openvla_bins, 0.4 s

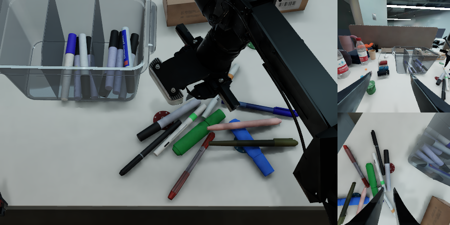R 34 -39 870, -37 49 79, -52 -81 26, 23. L -305 62 709, 3 -89 45, 100 3 0, 88. Camera 847, 2 -44 -90

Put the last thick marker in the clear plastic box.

124 148 161 128 123 117 63 128 128 128 128 128 128 255
